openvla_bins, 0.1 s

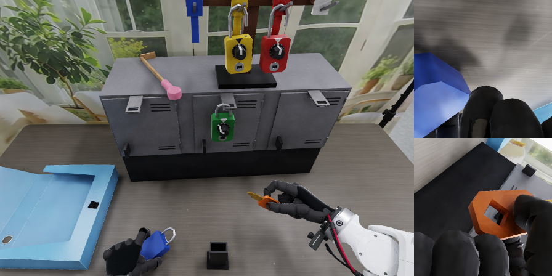R 149 156 602, -99 12 -1, 8 55 -83, 4, tips -24 -146 194, -15 -148 186, -16 -120 109, -5 -119 103, 9 -115 89. L -159 315 655, 43 45 78, -51 -60 62, 54, tips -51 140 180, -32 200 181, -9 140 101, 4 137 77, 16 137 66. Camera 697, 0 -73 -69

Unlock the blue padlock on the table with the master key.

128 128 128 128 128 128 0 128 128 128 128 128 128 128 128 128 128 128 128 128 128 128 128 122 122 127 128 128 83 128 128 128 128 128 128 128 128 128 128 128 128 128 128 128
